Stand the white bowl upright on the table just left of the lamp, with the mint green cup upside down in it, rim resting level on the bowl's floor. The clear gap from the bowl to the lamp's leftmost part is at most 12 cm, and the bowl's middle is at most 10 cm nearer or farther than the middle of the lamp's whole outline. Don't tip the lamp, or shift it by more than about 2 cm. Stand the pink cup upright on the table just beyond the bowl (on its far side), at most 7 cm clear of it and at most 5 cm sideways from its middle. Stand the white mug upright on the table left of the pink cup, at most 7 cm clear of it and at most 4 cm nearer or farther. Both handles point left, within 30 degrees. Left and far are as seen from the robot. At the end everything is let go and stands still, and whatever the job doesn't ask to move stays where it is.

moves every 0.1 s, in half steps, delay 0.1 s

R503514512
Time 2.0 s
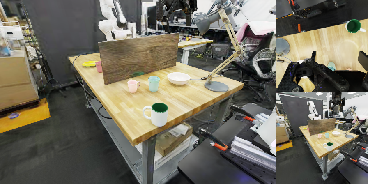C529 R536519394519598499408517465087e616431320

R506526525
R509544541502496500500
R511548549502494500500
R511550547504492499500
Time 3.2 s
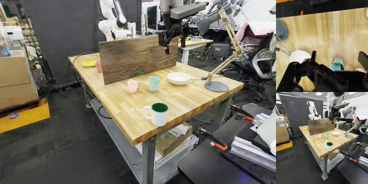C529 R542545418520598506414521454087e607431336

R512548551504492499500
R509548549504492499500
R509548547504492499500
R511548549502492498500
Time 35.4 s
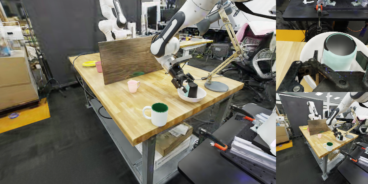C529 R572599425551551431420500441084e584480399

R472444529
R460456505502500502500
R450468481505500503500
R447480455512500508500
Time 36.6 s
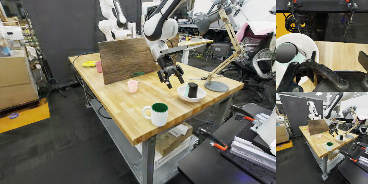C529 R546586407539576447420499440087e585454380

R459504444517500512500
R459502446520500514500
R459502444520502514500
R460502441518502514500
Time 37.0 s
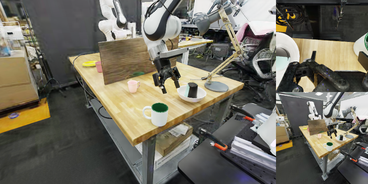C529 R537587396531585458420500440087e586447370

R460504443517500512500
R462502451517500512500
R465502453518500514500
R471502462518500514500
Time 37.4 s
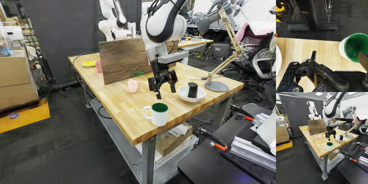C529 R529587385522593470420500440087e588441360

R478504466518500514500
R482502473517500512500
R483502479517500512500
R486502483519500512500
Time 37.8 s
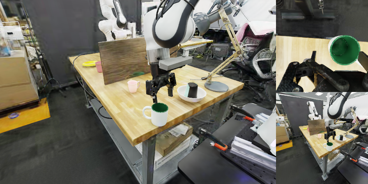C529 R524587379513597482420499440087e590438353

R487502487520500514500
R491502488517500512500
R491502490517500512500
R492504492512500509500
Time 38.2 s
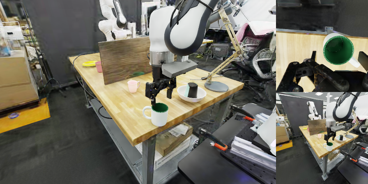C529 R522588376503600494420499440087e591436348

R494506491510500506500
R498510498
R497512503
R498512500
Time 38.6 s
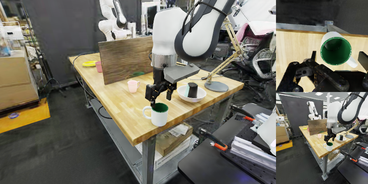C529 R521589374500600500420500440087e591436347

R496504501
R496500499
hold
hold
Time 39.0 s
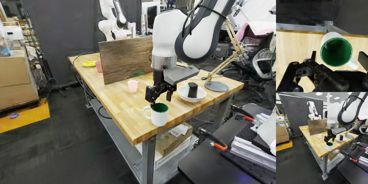C529 R521590375500600500420500440087e591436348

hold
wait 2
R498516500
R498528502
R497534503
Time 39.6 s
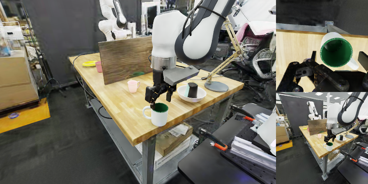C529 R521591374500600500420500440087e590437349

R497522503
R496514501
R498512498
R498516500
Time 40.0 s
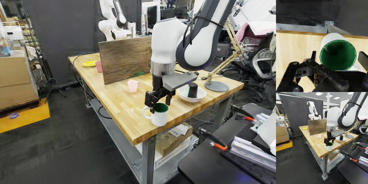C529 R520596375500600500420500440087e586439353

R498516500
R498514500
R498514500
R498508500
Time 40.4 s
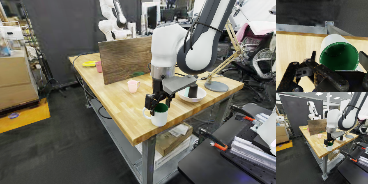C529 R521599375500600500420500440087e584441355

hold
hold
hold
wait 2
R500498500500500500460
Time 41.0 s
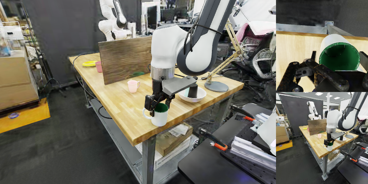C529 R520600375500600500420500440087e583442355

R500498500498500500460
R500498500498500500460
R502500500500500500460
R500482502500500500460
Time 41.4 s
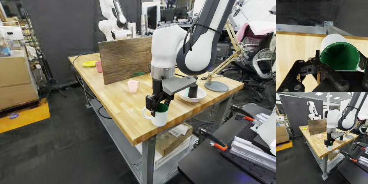C529 R520600375500600499420499440074e584441355

R500466502500500500460
R503462530
R504474554500496500490
R503492569498490500490
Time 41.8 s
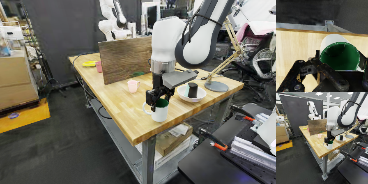C529 R521594378500600500420500440074e587439353

R501496569498486500490
R500496564500486498490
R501496566500488500490
R503500567500488500490
